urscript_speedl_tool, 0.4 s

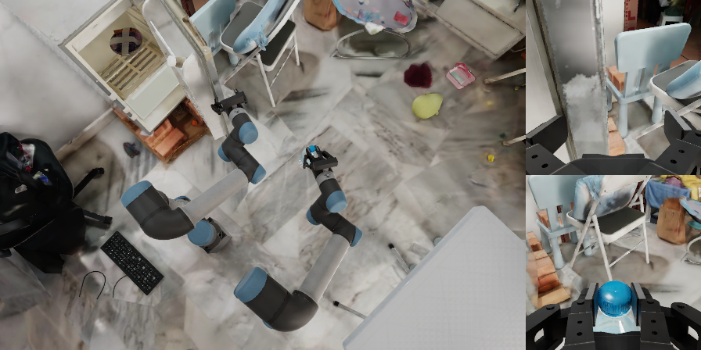R 215 1118 411, -20 42 88, 98 0 22, 28. L -167 1088 664, -40 37 84, 90 -1 43, 85. Camera 1843, 0 97 26, 100 0 0

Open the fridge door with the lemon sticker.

speedl(in_tool([-0.044, -0.064, 0.234, 0.45, -0.01, -0.21]), a=5) # right
rq_move(255) # right
speedl(in_tool([0.012, 0.114, 0.034, 0.15, 0.01, -0.07]), a=5) # left
rq_move(0) # left
